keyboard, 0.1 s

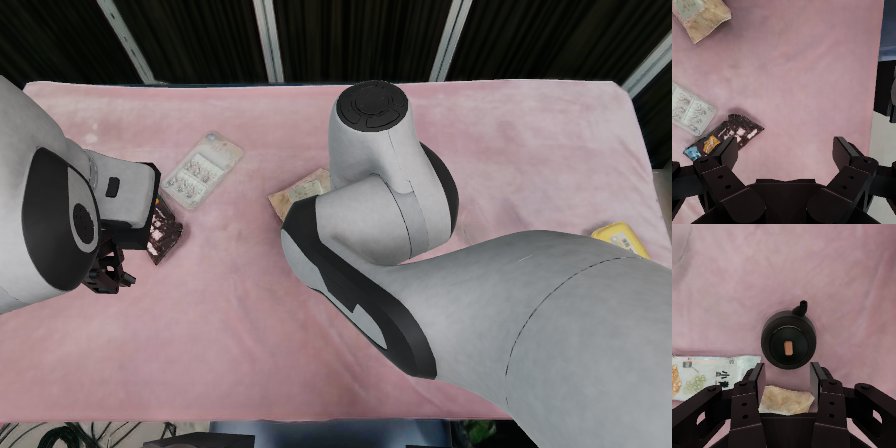R 40 686 271, 2 100 1, -63 2 -78, 40. L -272 579 197, 0 100 0, -3 0 -100, 84. Camera 861, 0 93 37, 100 0 0

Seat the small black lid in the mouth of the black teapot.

-
